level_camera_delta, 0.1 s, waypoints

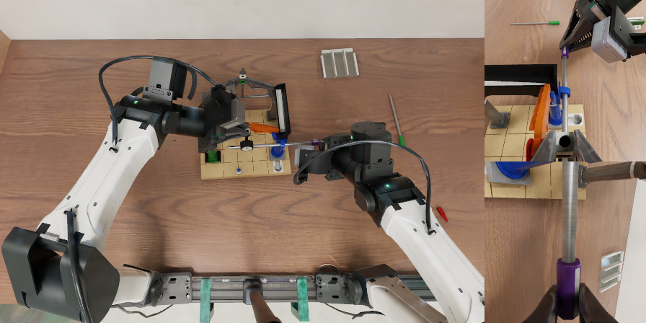R 199 641 271, -21 70 68, -5 -71 71, 13. L 5 553 263, 87 50 7, 7 2 -100, 12. Camera 784, 0 94 33, 100 0 0

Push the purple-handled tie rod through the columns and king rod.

R491502500500500501487 L500498500501500501488
